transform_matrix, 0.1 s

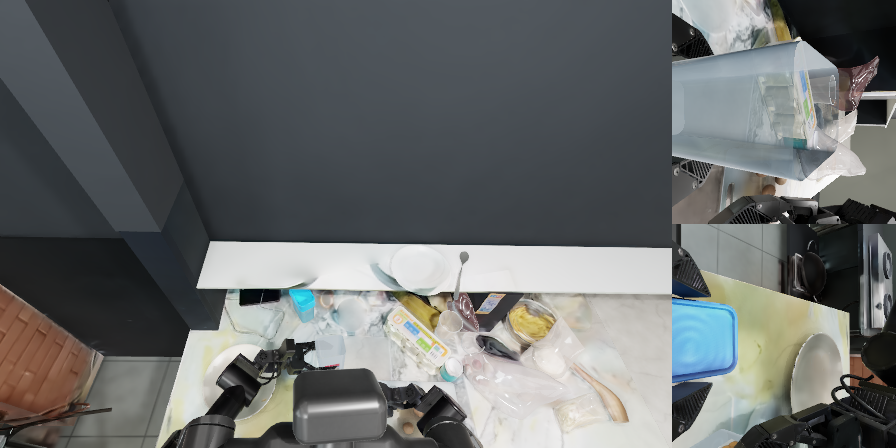R 195 -47 95, -2 82 -57, 100 2 0, 76. L 353 -9 106, 17 -93 -31, -98 -18 -1, 66. Camera -53 10 1303, 65 -2 -76, 0 -100 3
right matrix: -0.011 1.000 -0.021 0.195 0.573 0.023 0.819 -0.047 0.820 -0.003 -0.573 0.095; gripper: 0.076
left matrix: 0.051 -0.984 0.170 0.353 -0.309 -0.178 -0.934 -0.009 0.950 -0.005 -0.313 0.106; gripper: 0.066

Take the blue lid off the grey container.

right matrix: -0.002 1.000 -0.008 0.223 0.574 0.008 0.819 -0.050 0.819 -0.002 -0.574 0.045; gripper: 0.035
left matrix: 0.051 -0.984 0.171 0.353 -0.309 -0.178 -0.934 -0.009 0.950 -0.006 -0.313 0.106; gripper: 0.025
